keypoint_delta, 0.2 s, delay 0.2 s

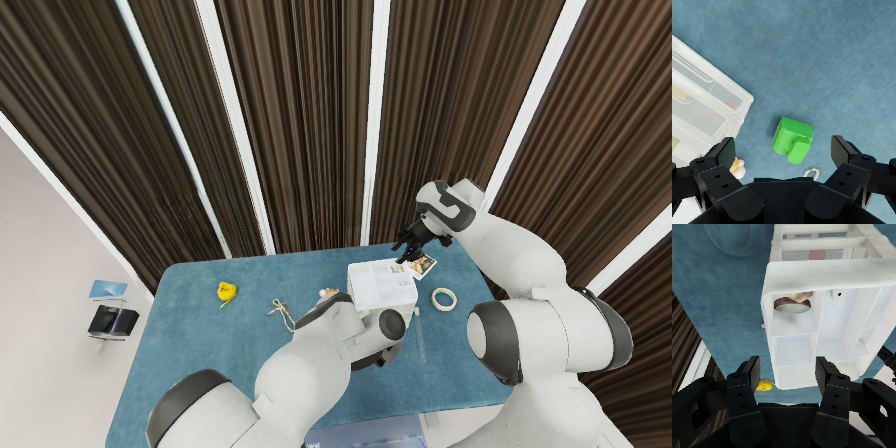R 192 804 647, -58 81 -7, 11 0 -99, 50. L 37 944 414, -23 92 31, -63 10 -77, 85. Camera 1103, -2 71 70, 100 2 0

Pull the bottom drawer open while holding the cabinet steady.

R490510518492495501496495492 L520518502497498507504498501
